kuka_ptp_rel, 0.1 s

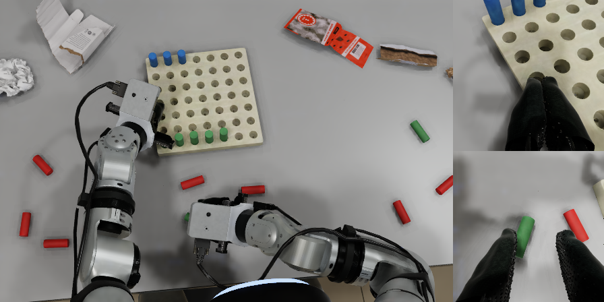R joints -20 -28 57 -29 12 58 10, 232 46 37, 38 64 -67, 92 -25 29, 30. L joints -42 15 -18 52 -11 25 -20, 437 104 23, 71 -36 -60, -46 -89 -1, 0. Camera 7 31 963, 34 -4 -94, -11 -99 0

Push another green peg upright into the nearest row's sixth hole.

R: PTP_REL {A1 1.76, A2 0.97, A3 -1.83, A4 0.13, A5 0.83, A6 0.45, A7 -0.38}
R: GRIP(30.2)
L: PTP_REL {A1 0.01, A2 -0.16, A3 0.17, A4 0.12, A5 -0.03, A6 -0.12, A7 0.35}
